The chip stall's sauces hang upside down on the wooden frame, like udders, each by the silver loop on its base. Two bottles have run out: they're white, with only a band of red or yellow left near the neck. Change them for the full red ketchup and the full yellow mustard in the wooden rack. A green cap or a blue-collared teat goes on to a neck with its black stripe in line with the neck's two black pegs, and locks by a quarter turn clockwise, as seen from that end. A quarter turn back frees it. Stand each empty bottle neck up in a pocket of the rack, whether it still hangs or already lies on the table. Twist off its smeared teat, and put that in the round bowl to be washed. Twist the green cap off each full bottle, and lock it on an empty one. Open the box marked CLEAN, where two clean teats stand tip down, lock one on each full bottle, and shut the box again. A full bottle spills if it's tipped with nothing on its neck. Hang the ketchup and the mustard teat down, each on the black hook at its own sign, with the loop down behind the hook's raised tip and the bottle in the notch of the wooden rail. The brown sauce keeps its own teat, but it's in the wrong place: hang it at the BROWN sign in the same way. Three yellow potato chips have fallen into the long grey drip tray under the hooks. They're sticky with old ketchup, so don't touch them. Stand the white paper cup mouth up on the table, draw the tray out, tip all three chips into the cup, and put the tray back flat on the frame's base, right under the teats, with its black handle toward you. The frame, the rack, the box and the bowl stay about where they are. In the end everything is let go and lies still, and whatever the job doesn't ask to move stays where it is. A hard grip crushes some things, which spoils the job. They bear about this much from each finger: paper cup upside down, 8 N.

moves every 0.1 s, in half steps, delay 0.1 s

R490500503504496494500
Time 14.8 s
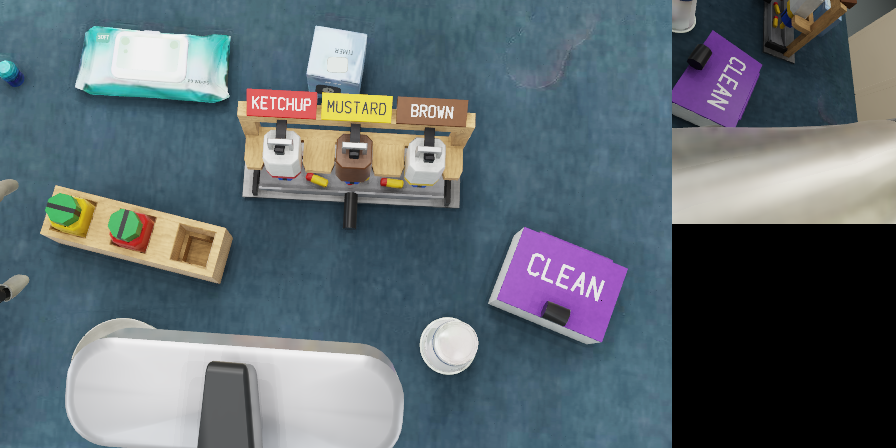C580 R602725280441564549505442582103e622663198 L409729287544578545505448585103e384662208

R478502507505494488500
R459502513509490477491
R447500517512486471491
R439498518514482473493
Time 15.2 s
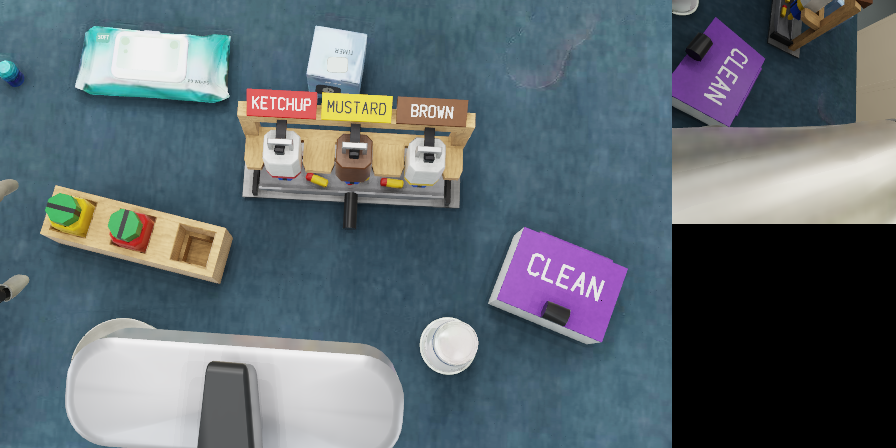C580 R597726281448570549492439579098e621665200 L409729287544578545505448585103e384662208

R441500518514484471500
R443502518514484471495
R441502518514484471500
R441506518514484469494
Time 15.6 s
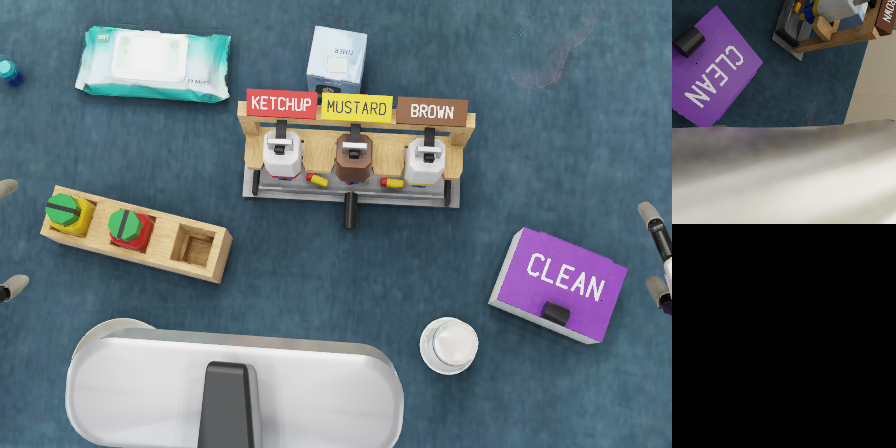C580 R586726285459575551469436570090e620669204 L409729287544578545505448585103e384662208

R439506516514484471500
R441508516514484471495
R439510516514484471500
R437512516514484471495
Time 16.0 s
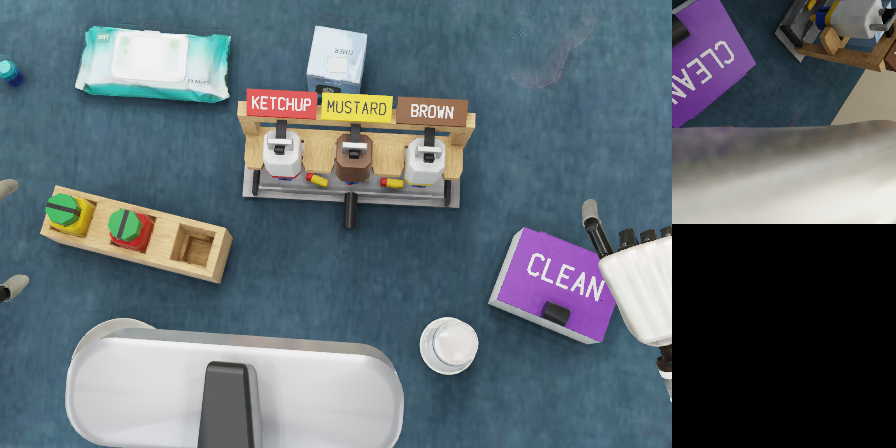C580 R574727288472578556447439559081e618673209 L409729287544578545505448585103e384662208

R435514514514484471500
R435516514516484471494
R435518512516484471500
R435520512516486471495
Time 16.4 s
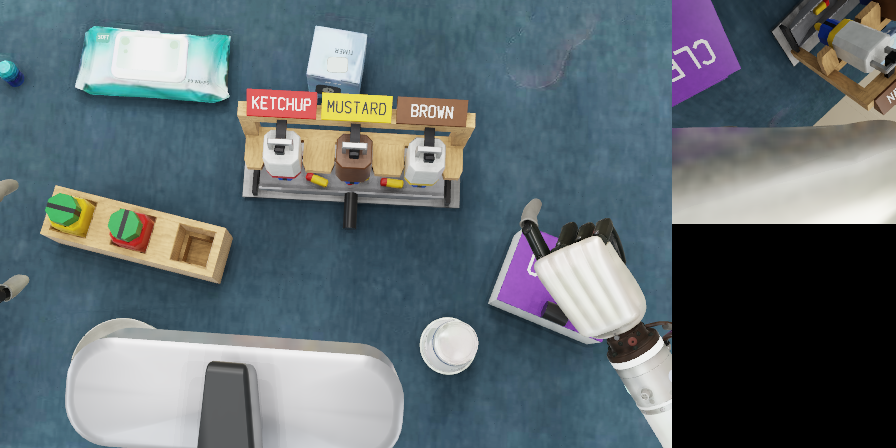C580 R562731291483576563428447545072e615677214 L409729287544578545505448585103e384662208

R433522512516486471500
R433522512514484471500
R435522514514484471500
R439522518516486471500
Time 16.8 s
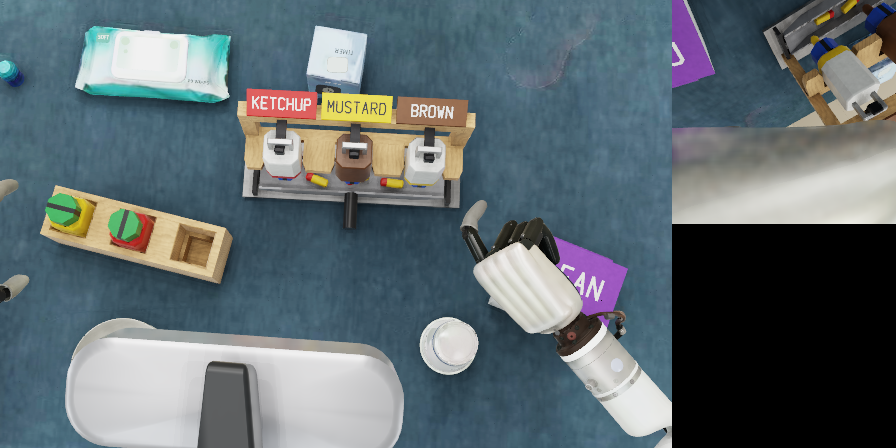C580 R549735294493571570414461531068e611681220 L409729287544578545505448585103e384662208

R439524518516486471500
R443524520518486469500
R449522521516488471500
R467516514509492483500
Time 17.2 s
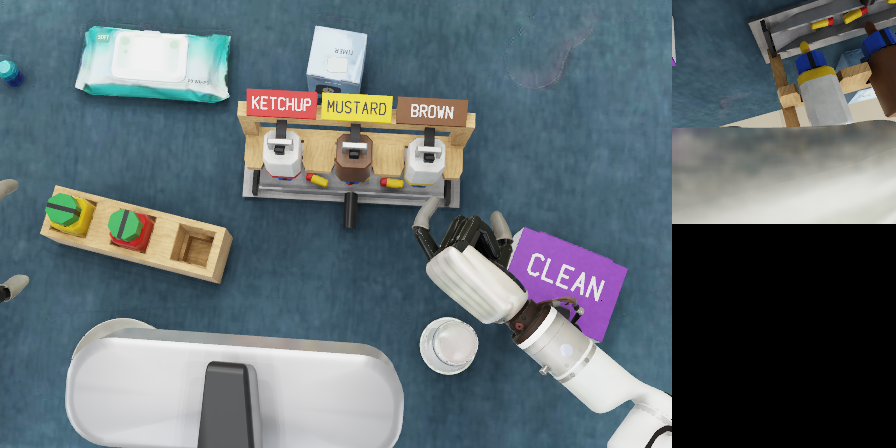C580 R537740298501562578404478519068e606684226 L409729287544578545505448585103e384662208

R473512512507494488500
R475512514509494483500
R473512512509494485500
R479510511507494490500
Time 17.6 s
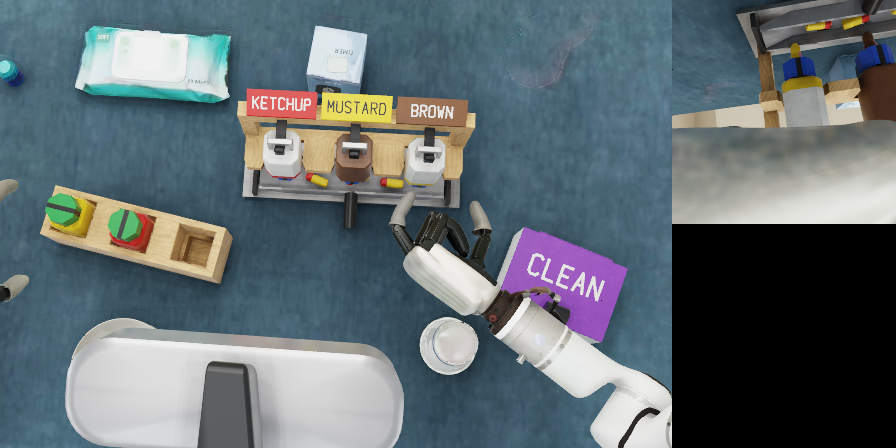C580 R532743301504556582401489513068e602686230 L409729287544578545505448585103e384662208

R484506507503496492500
R488504507503498492500
R488506507504498494500
R486506507504496494500
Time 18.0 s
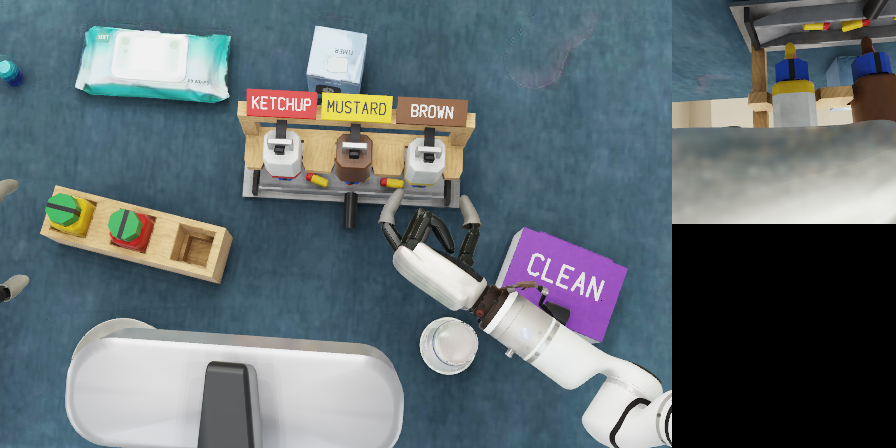C580 R529744302506553584401495510068e600686232 L409729287544578545505448585103e384662208

R486506507505496492500
R488504505506498494500
R492502503
R496500500
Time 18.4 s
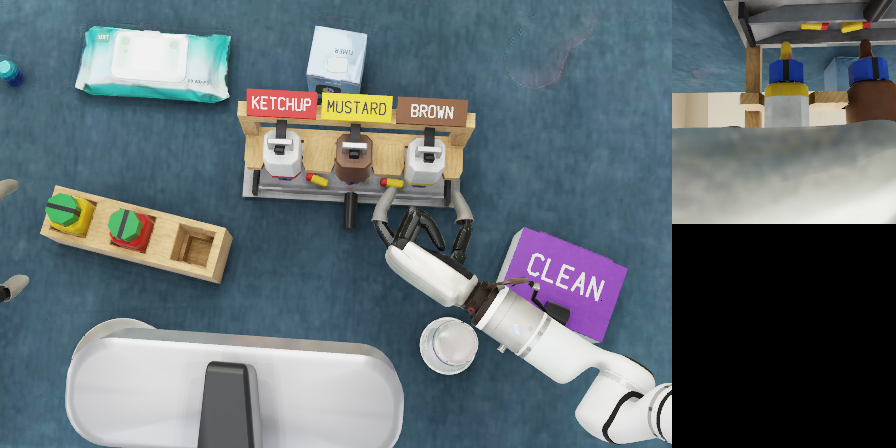C580 R527745303507550586400499508068e599687233 L409729287544578545505448585103e384662208

hold
hold
R499500512
R502498524
R502496532
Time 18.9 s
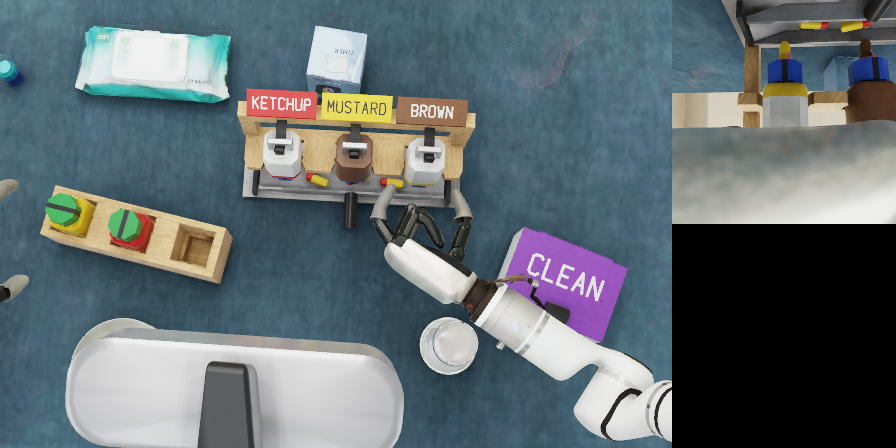C580 R527745305507551586400499508068e598687234 L409729287544578545505448585103e384662208

R502496530
R500496524
R499498520
R499498516
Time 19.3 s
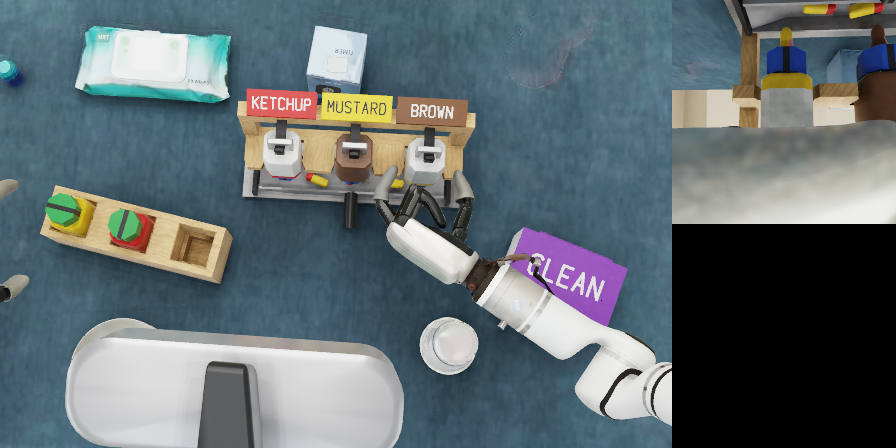C580 R527745310507550586400499508068e596687236 L409729287544578545505448585103e384662208

R499496514
R499496514
R499498514
R499498514
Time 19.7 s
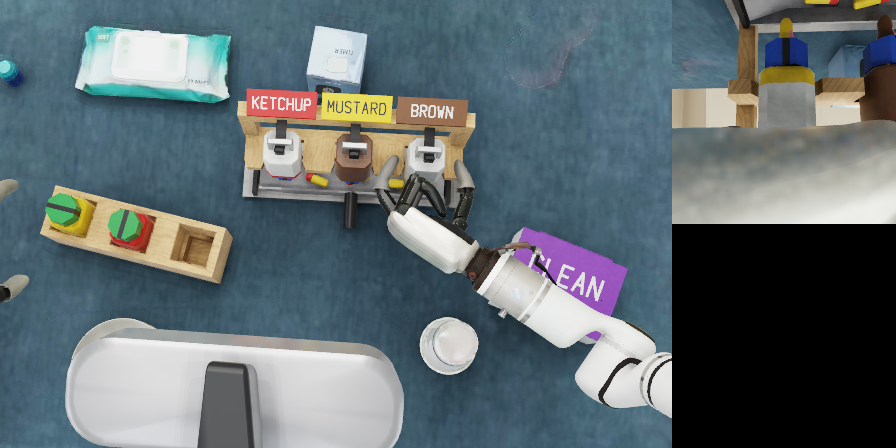C580 R528745313507550586400499508068e594687237 L409729287544578545505448585103e384662208

R497498508500498500460
R496498502500498500460
R498498500500500500462
R500498500500500500462
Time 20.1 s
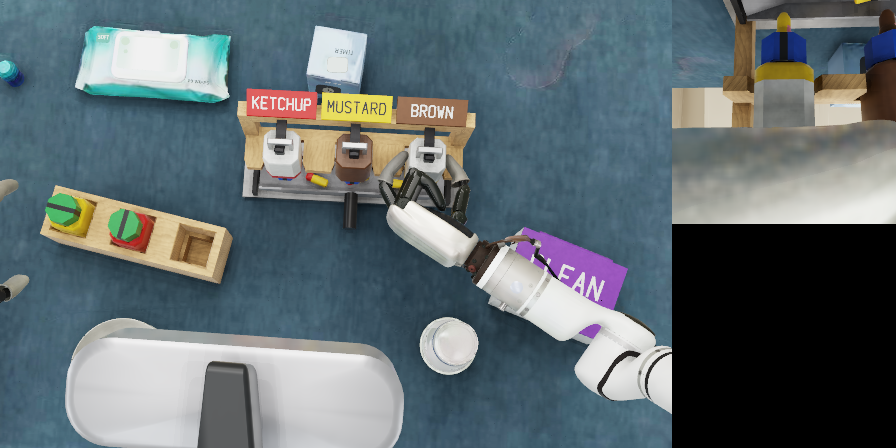C580 R527745315506551586400499508043e593687238 L409729287544578545505448585103e384662208

R500498500500500500462
hold
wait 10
R500490500 L512494501502504500494
R500478500 L526490500502508500494
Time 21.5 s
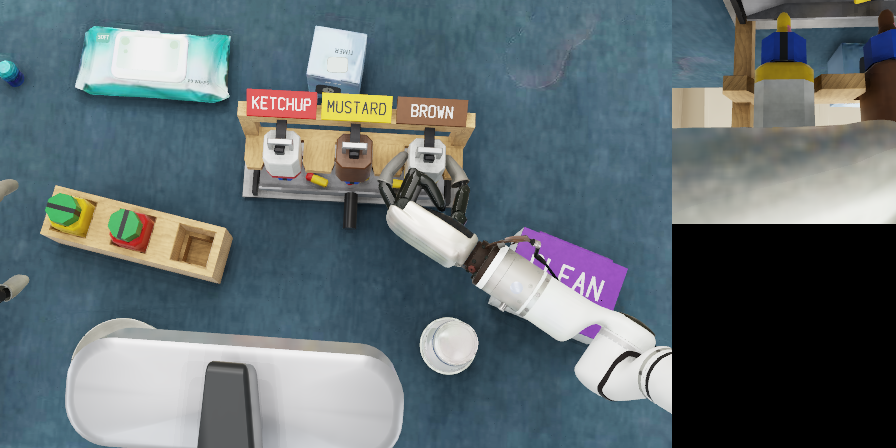C580 R527745315507551586400499508043e594686238 L409729287544578545505448585103e384662208

R499484480 L542484501502512500492
R499496458 L546480501504514502494
R494502442494500506490 L556478500506518502492
R490498439489502513490 L564474500506520502494
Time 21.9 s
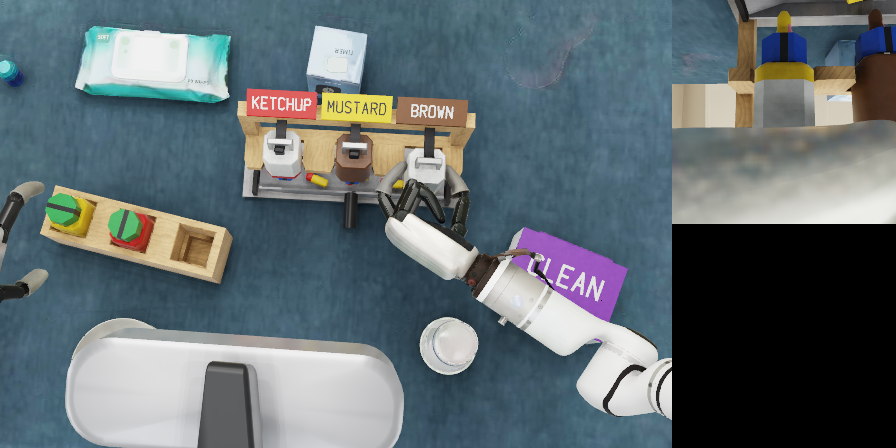C580 R527742309506550586400499508043e597684236 L417726287547577543512446583091e384661210

R483492459481502521490 L568472502506520502492
R481488481478502529490 L566472502504520502494
R482480493478504531490 L566474502504520502492
R479480491478504531490 L566474502506520502494
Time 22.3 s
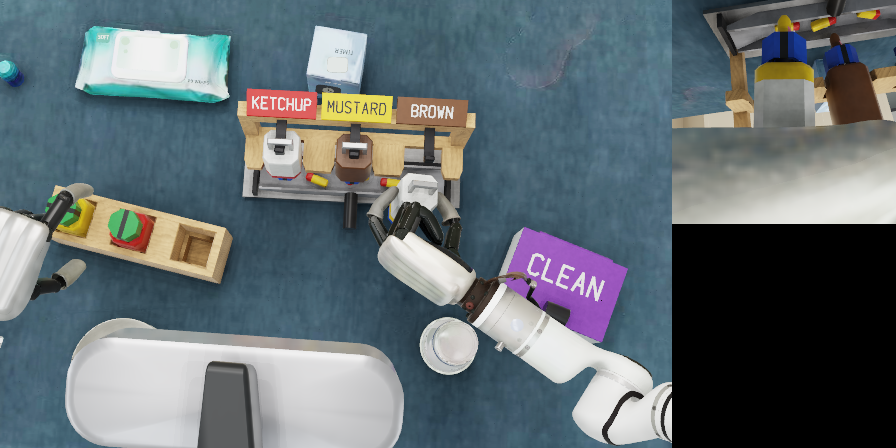C580 R523740302498562578402483511043e600685234 L431720287552576539524443578079e385659214

R484482493478504531490 L568474500506520500492
R486486497478504531490 L568472502506520500494
R488488497478504529490 L568472502506520502492
R490490497478506529490 L568472502506520502495
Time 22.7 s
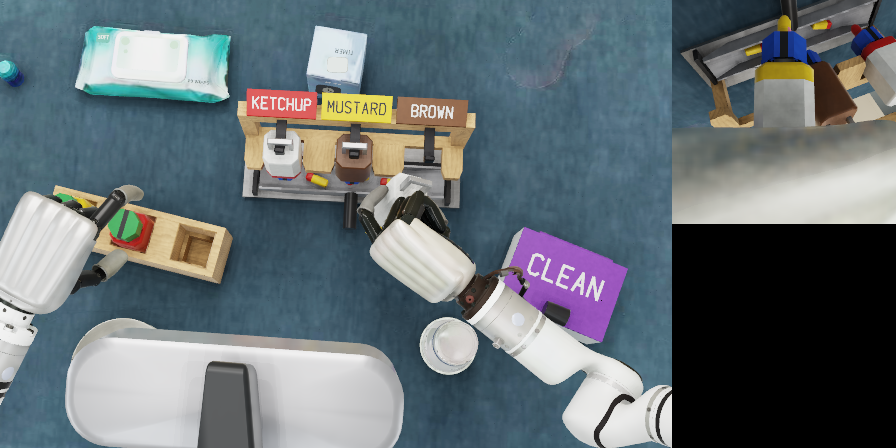C580 R520737301485573567408464518043e600685233 L445715288557574534535440572066e386657218

R492490499476506532490 L566472502506520502495
R492492499476506532490 L566474502506520502500
R496492500478506529490 L568472502506520502500
R496492500478506529490 L568472502506520502500
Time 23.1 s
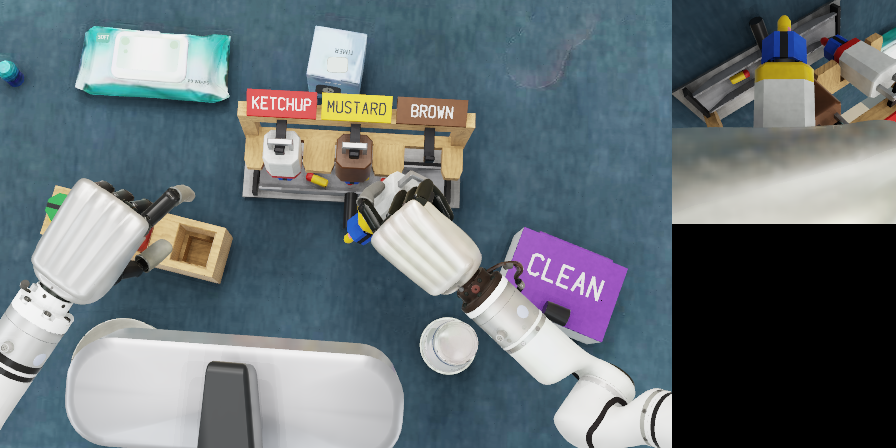C580 R518735301470579554419449529043e600686233 L459710288561574529545438564058e388655224

R496492502478506529490 L568472502506522502500
R496494500476506532490 L566472502506522502500
R498496500476506532490 L560474500506518502500
R498496500476506530490 L554478501504516500500
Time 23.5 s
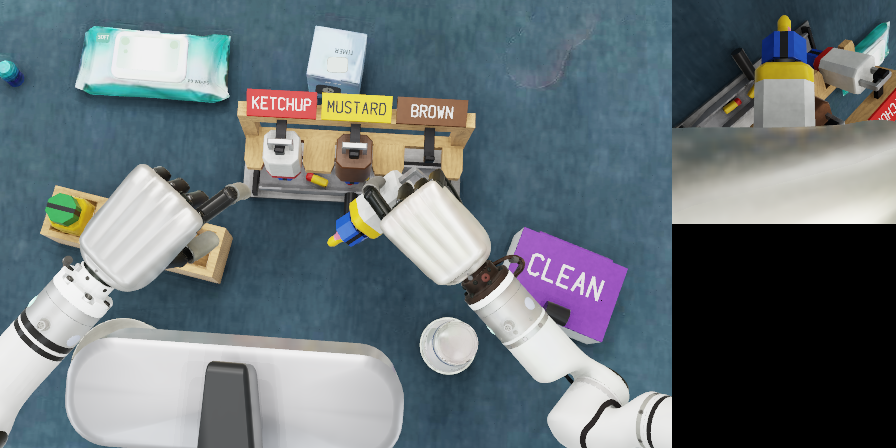C580 R517734301455579542433439542043e600687232 L472704288564573523554436554058e391653230

R498494502478506529490 L546482501502514500500
R498494500476506532490 L540484501504512502500
R496496500476506530490 L522492501502506500500
R496494500478506529490 L506496502
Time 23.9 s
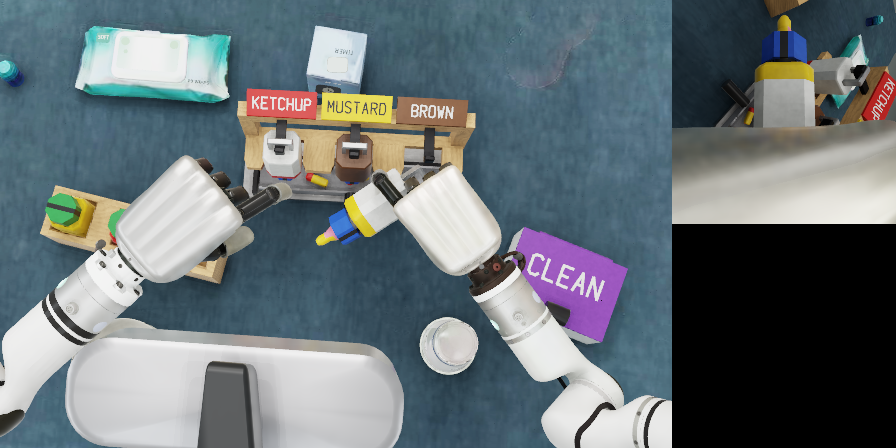C580 R517733301439573530449435556043e600689230 L481701288566573518559435547058e393651235

R492494499476504532490
R492494499476504532490
R490494499478504529490
R488494499476504530490
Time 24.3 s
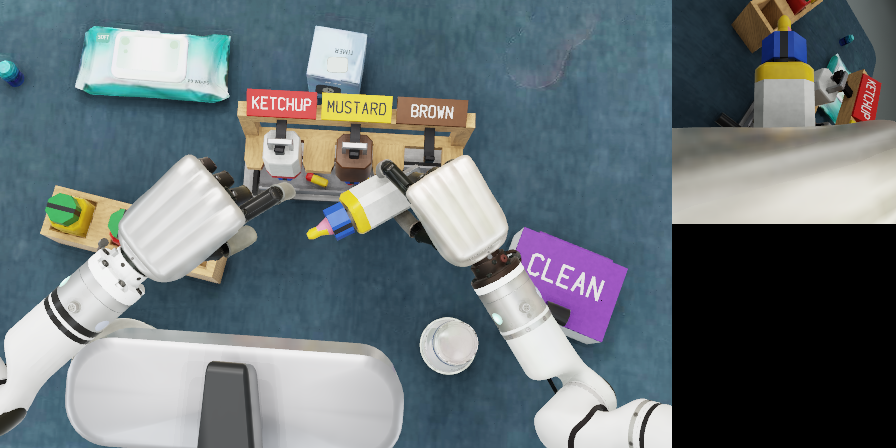C580 R516732301424562521466436569043e599690230 L482701288566573518559435547058e393651235

R484492497476502532490
R482490497478502531490
R478488495478500531490
R474486494478500533490
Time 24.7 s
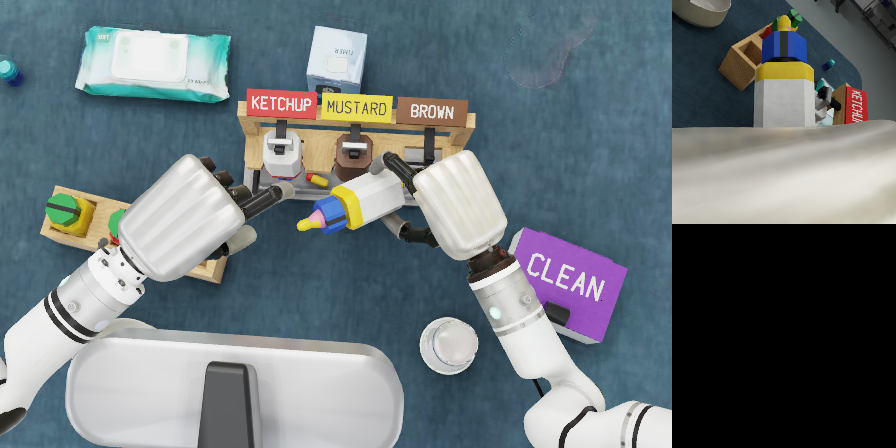C580 R513730301414549514479441578043e599691229 L481701288566573518559435547058e393651235

R469484492478500531490
R465484492480498531490
R478490495489498521490
R482492495491500515490
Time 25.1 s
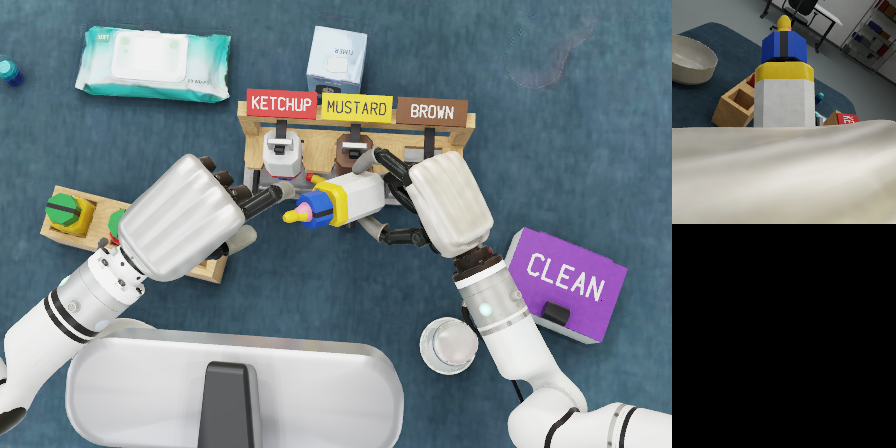C580 R507727300404527507492452587043e597693229 L481701289566573518559434547058e393651235

R482490495489500517490
R480490493489498517490
R484494495491498513490
R488494497495498510490
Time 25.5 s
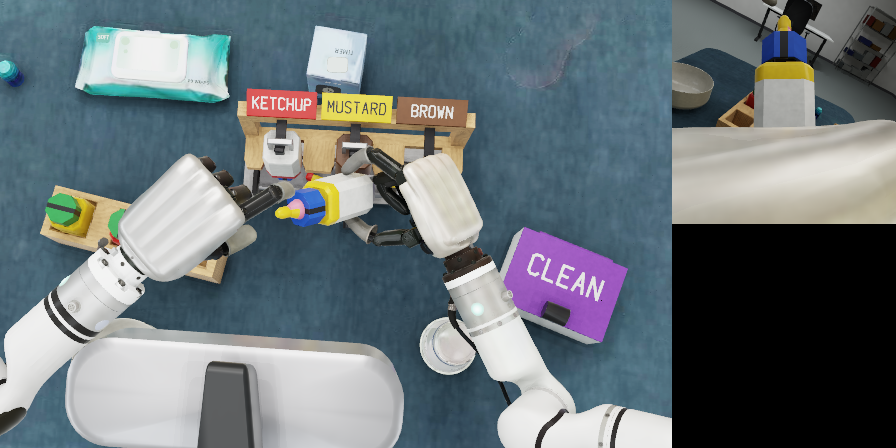C580 R503725299402518505497457590043e595695229 L482701289566573518559434547058e393651235

R488494497495500510490
R486494497495500510490
R486492497493500512490
R490494497495500508490
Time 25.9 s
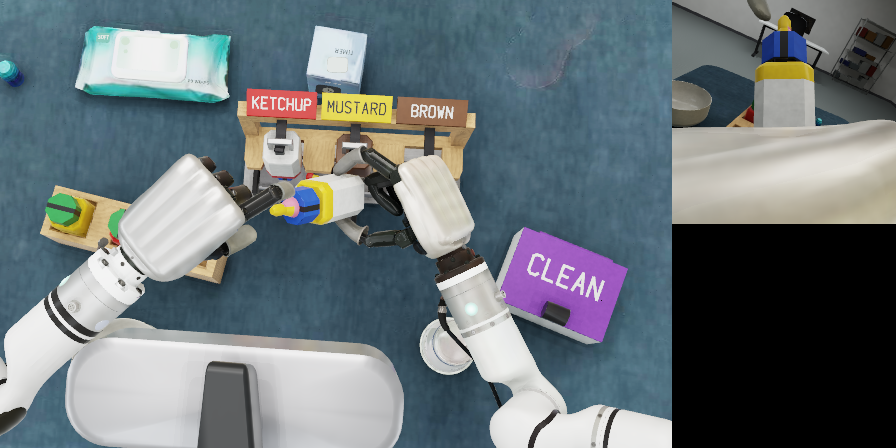C580 R501724299401511504500461592043e594696229 L482701289566573518559434547058e393651235

R494498496
hold
hold
hold
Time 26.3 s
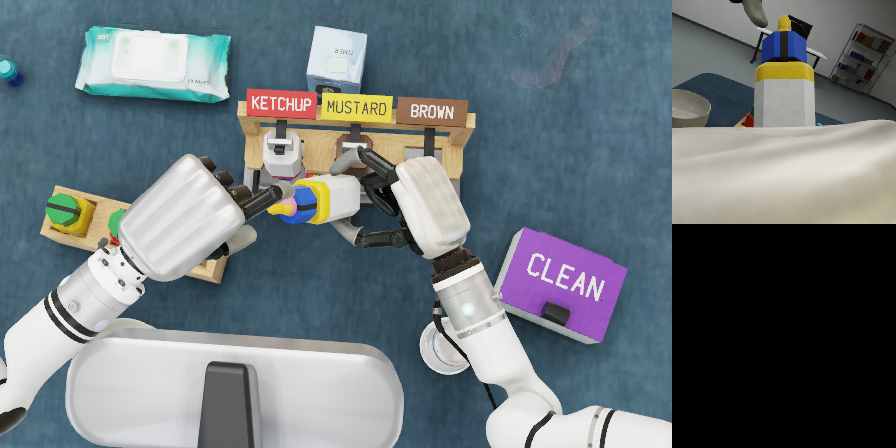C580 R500723298400508504501462593043e593696229 L482701289566573518559434547058e394652235

L504508504500502496500
L508516507499506490500
L516524507499508488500
L521528509499506490500
L520524507499504492500
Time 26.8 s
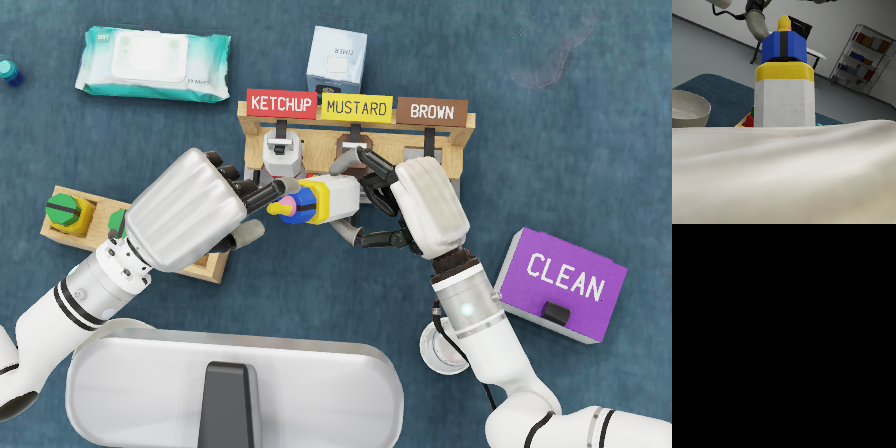C580 R500723298400508504501462593043e593696229 L483703290571569516556431546058e395658237

L516520505500504494500
L510512501
L508508499
L510508501
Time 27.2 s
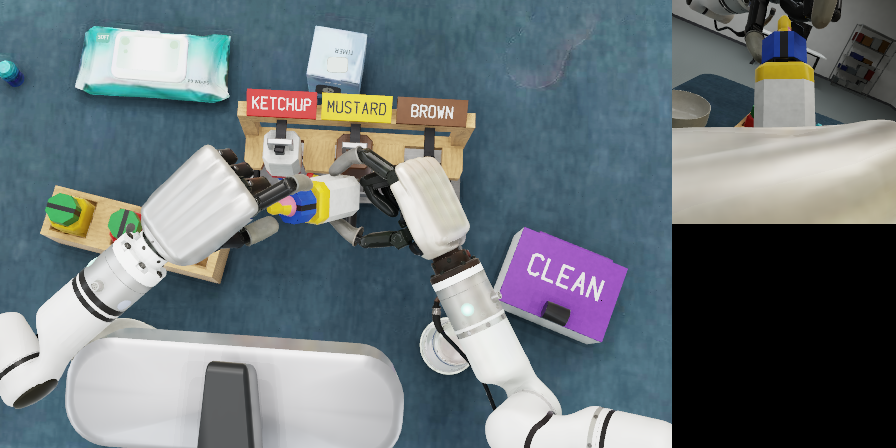C580 R500723298400508504501462593043e593696229 L486708292574566514554429545058e398665240

L510510501
L510512503
L510512503
L508508503
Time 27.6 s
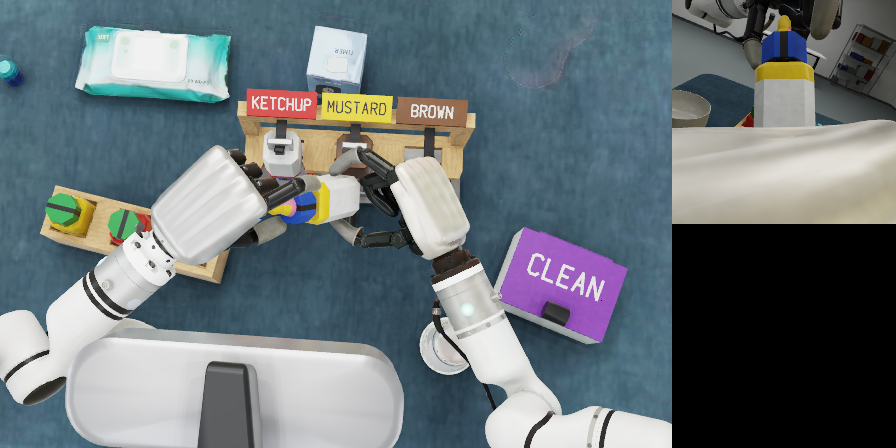C580 R500723298400508504501462593043e593696229 L488709292574566514554429545058e399667240

L502504502500500500460
L500502500500500500460
L500500500500500500470
L500500500500500500470
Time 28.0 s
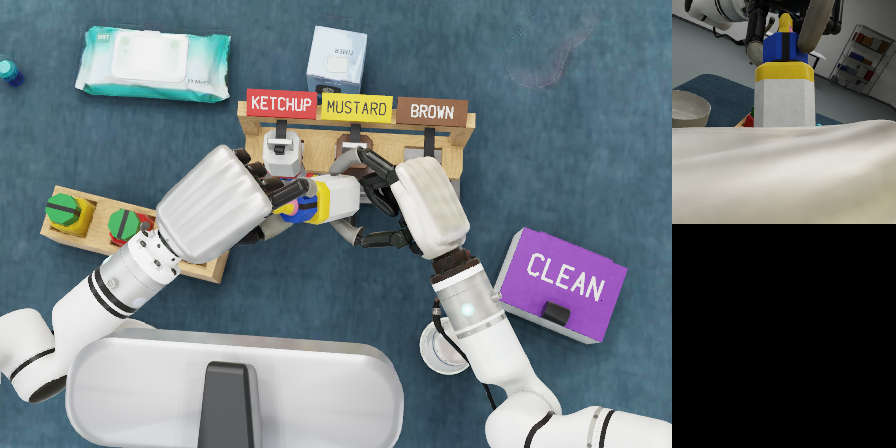C580 R500723298400508504501462593043e593696229 L489710293574566513554429545034e399668241

L500500500500500500470
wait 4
R500500500500498500526
R500500500500500500526
R500500500500500500519
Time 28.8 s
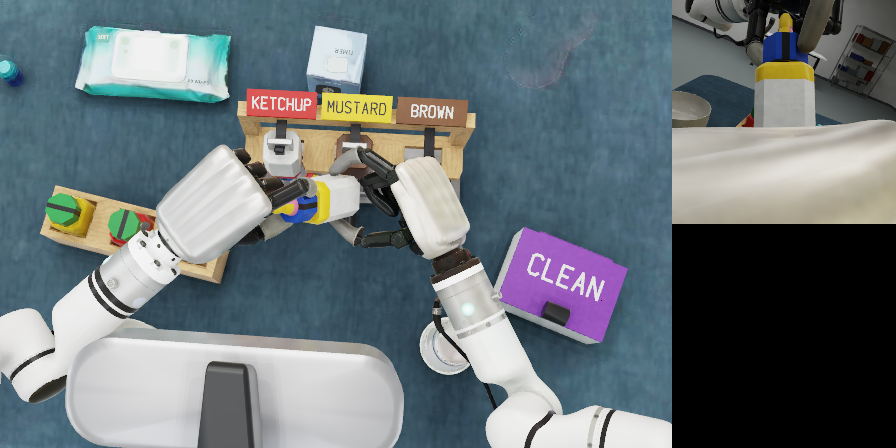C580 R500723298400508504500463593049e593696229 L489710293574566513554429545034e399668241

R500498500500500502506
hold
hold
hold
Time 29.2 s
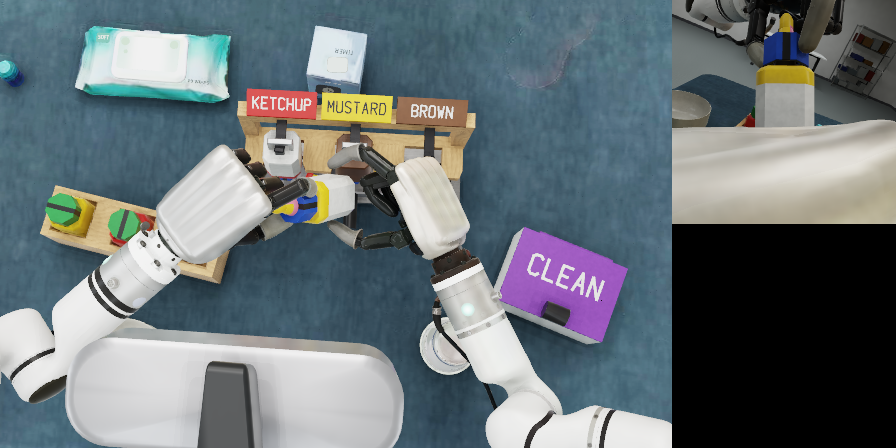C580 R500723298400508504500462593058e594696229 L489710293574566513554429545034e399668241

R516490497
R532480492
R543474489
R545474487
R530484494 L494494502496498504490
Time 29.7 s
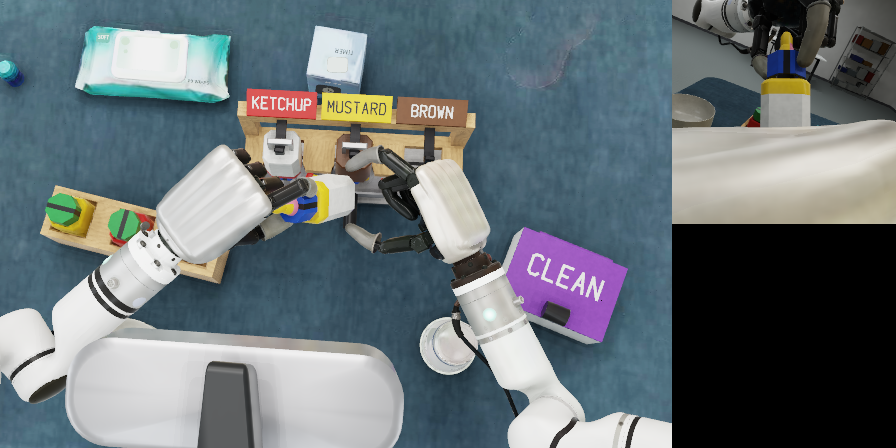C580 R506719296400507503500462593058e599693227 L489710293574566513554429545034e399666241

R512496499 L488488505493496510490
L475476512487494519490
L465470514482494525490
L447480511482498529490
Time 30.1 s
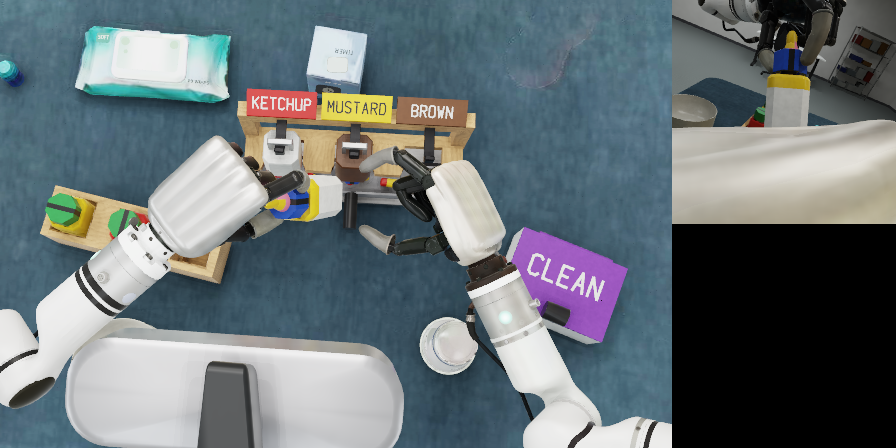C580 R509718296400507504501462593058e601691226 L486707294567573510559438552034e397656240

L434494504484504531490
L428514497488508531490
L431522492490512527490
L445524491493512520490
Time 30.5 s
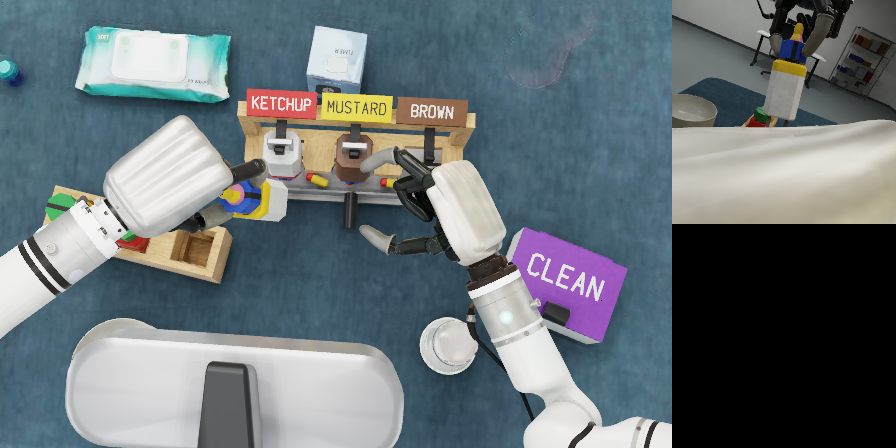C580 R509718296400507504501462593058e601690226 L473707294552585498571458556034e398637236

L451532493495510522490
L451544489494510524490
L455540493495508522490
L463546492495506522490
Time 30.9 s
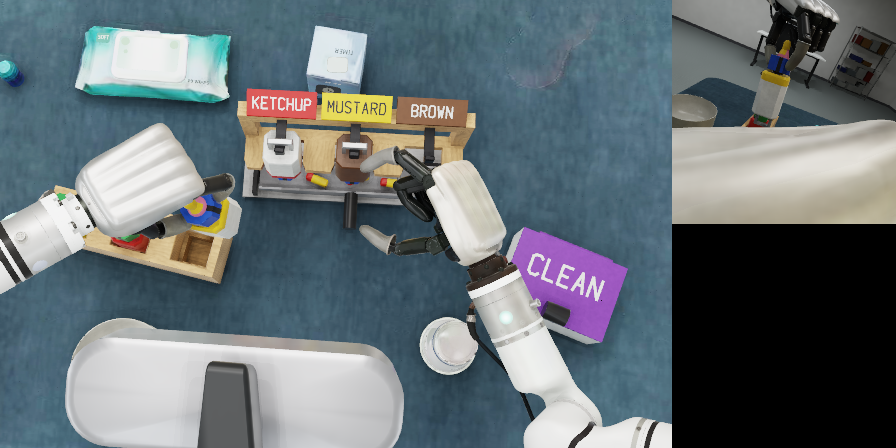C580 R509718296400507504501462593058e601690226 L463714292538592490581473553034e399632236

L465556492496506524490
L467556492495506522490
L476556494497504518490
L484554495499504514490
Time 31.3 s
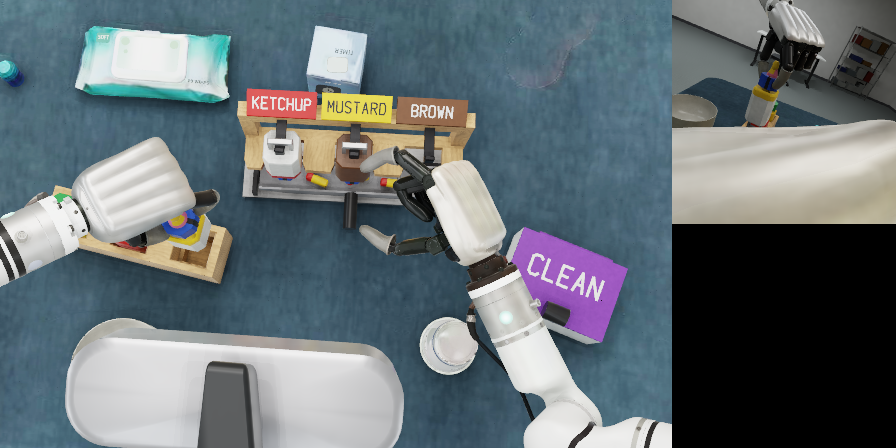C580 R509718296400507504501462593058e601690226 L456725291523596486586487550034e401633238

L488548495497502510490
L490538495498502506490
L492528497498502506490
L494524496
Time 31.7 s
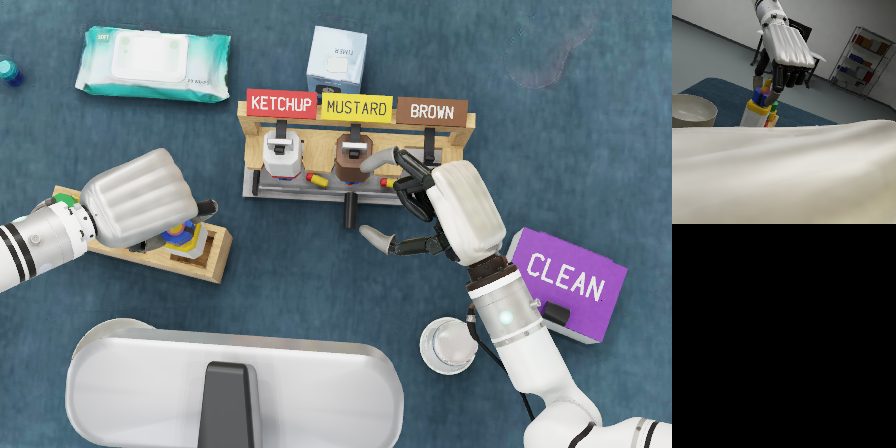C580 R509718296400507504501462593058e601690226 L454734290516598485587493549034e401637241

L498522500
L498520498
L498516498
L498516498
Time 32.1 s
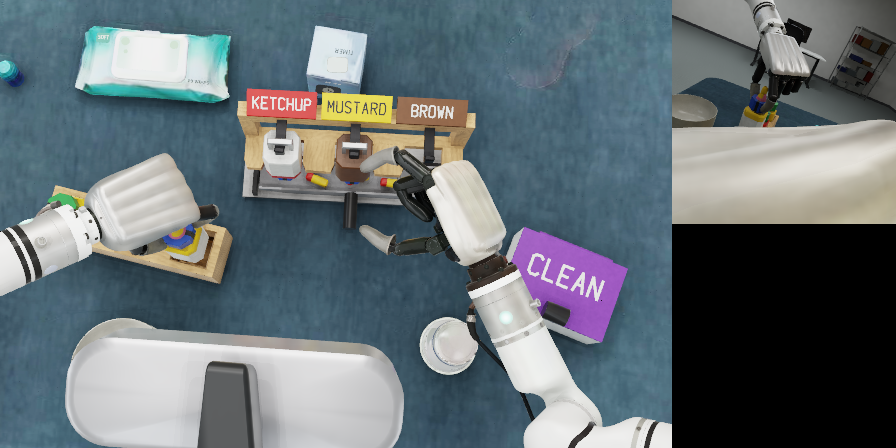C580 R509718296400507504501462593058e601690226 L453738290515598484587494548034e401640242

L498516498
L498514500
L498508500
hold
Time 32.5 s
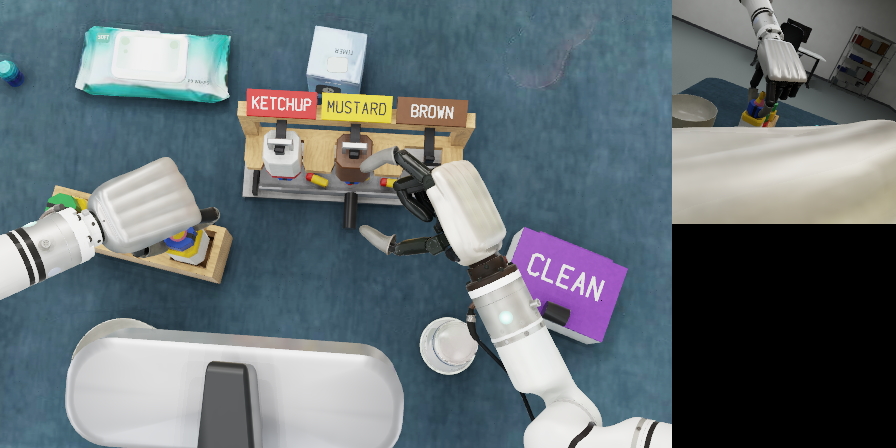C580 R509718296400507504501462593058e601690226 L453740290515598484587495548034e400642242

hold
hold
L502502502500502500490
L504504502500504500490
L504510500
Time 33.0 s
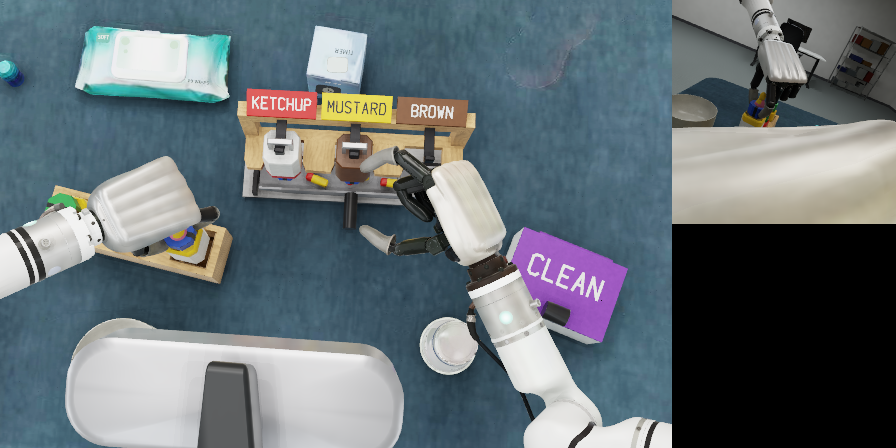C580 R509718296400507504501462593058e601690226 L453741291515598484588495548034e401643243

L502516498
L500522498
L498528498
L498530498
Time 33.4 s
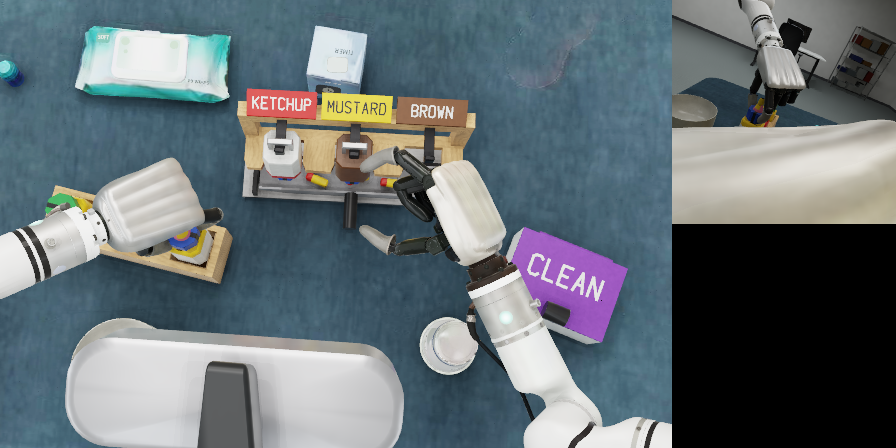C580 R509718296400507504501462593058e601690226 L453744291515598484588494547034e401646244

L500528496
L500524496
L500520496
L498516498
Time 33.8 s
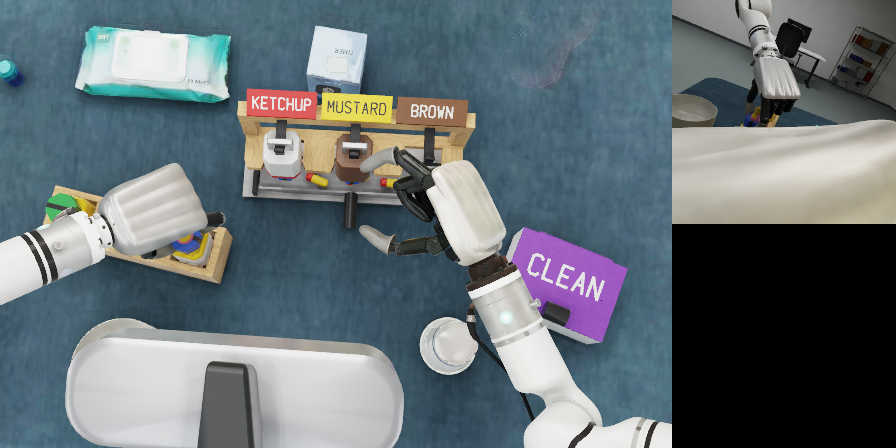C580 R509718296400507504501462593058e601690226 L453749291515598484588494547034e401651244

L498516498
L500516498500502498490
L500516496
L500512496
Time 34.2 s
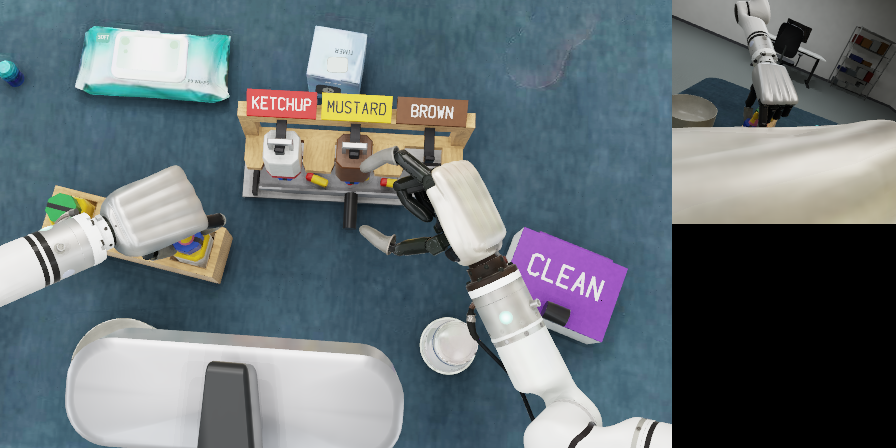C580 R509718296400507504501462593058e601690226 L453752291515598484588494546034e401654245

L500506496
L498506496
L496506498
L496506498
L498506496
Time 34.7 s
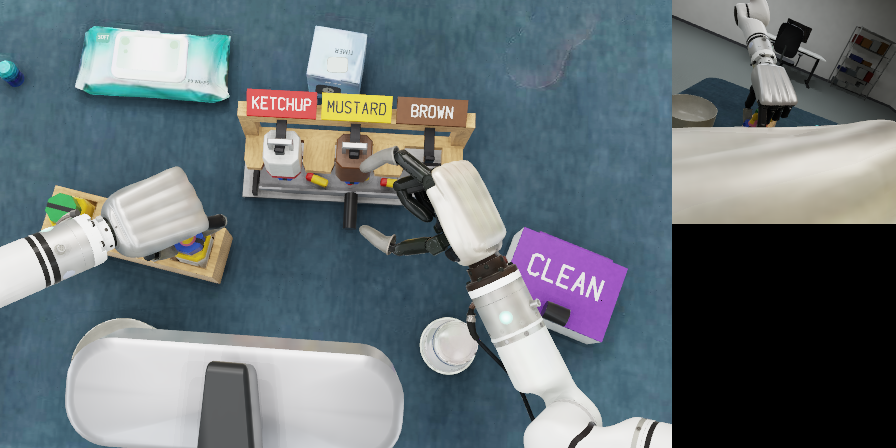C580 R509718296400507504501462593058e601690226 L454753291516597484588493546034e401655245

L498506496
L496506498
L496506498
L496506498
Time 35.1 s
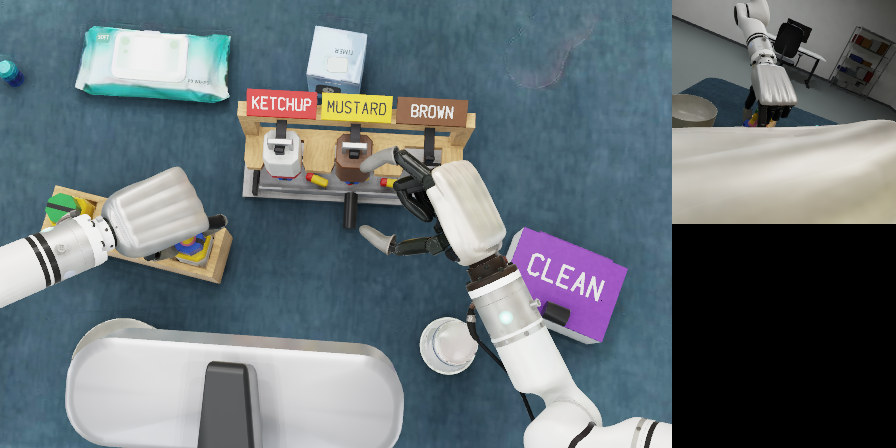C580 R509718296400507504501462593058e601690226 L454753291516597484588493546034e401655245

L496506498
L496506498
L496506498
L496506498
L498506498500492502490
L498504498500484502490
L496504500498472502490
L496502500498464500490
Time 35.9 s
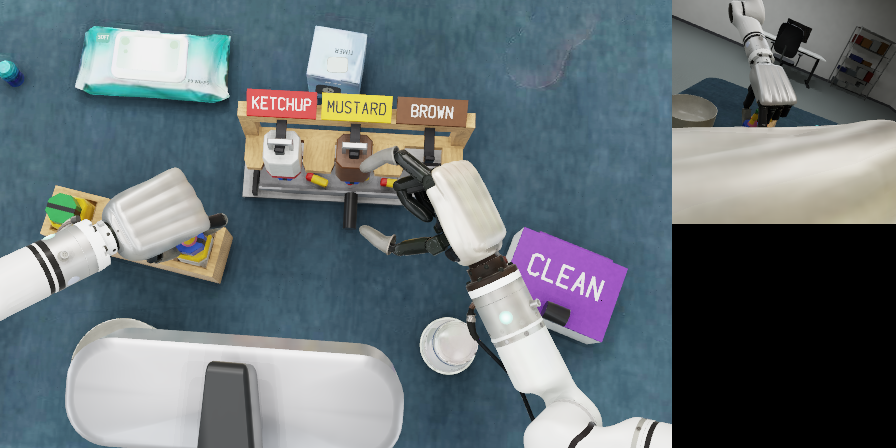C580 R509718296400507504501462593058e601690226 L454753291517598487585492553034e399655242

L496502500498460498490
L496502498496460498490
L496502498496458498490
L500500498496458496490
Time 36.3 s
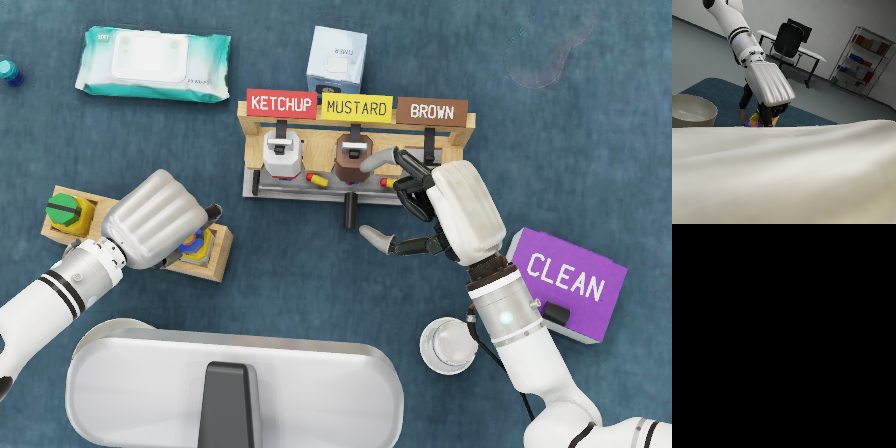C580 R509718296400507504501462593058e601690226 L454753291519598493568492573034e393657235

L500500498496458494490
L502500498496458494490
L502500500498458494490
L502500500498460496490
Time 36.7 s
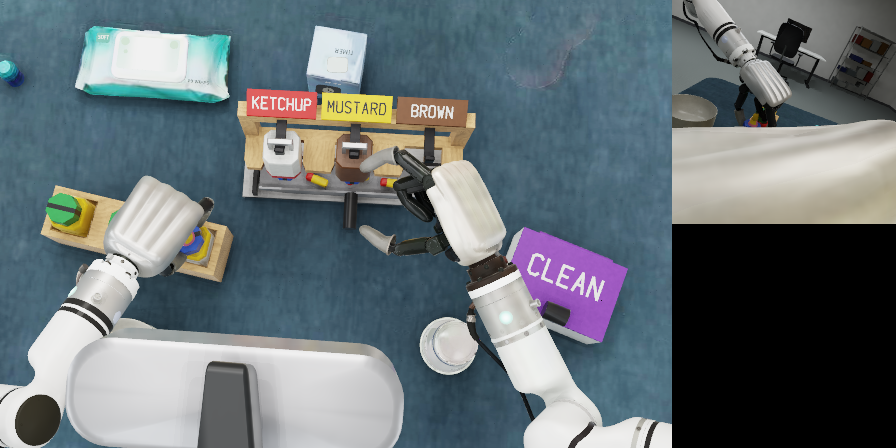C580 R509718296400507504501462593058e601690226 L453753291521598498545493589034e392664232

L502500500498462498490
L500500500500460498490
L502500500500460498490
L502500500500462498490
